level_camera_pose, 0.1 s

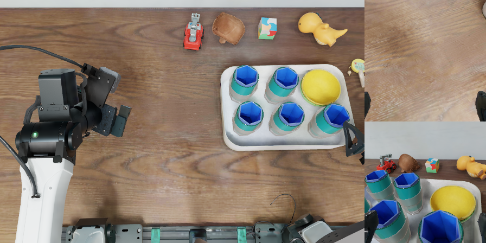R 440 691 234, -34 22 92, 94 17 31, 91. L -162 658 265, 26 78 57, 91 0 -41, 91. Camera 906, 1 95 32, 100 -1 0
R610673308466522592594517531091 L459665316526578557591500459091

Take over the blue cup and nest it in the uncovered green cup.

R612661305466517592594502534092 L459665316526578557591500459092
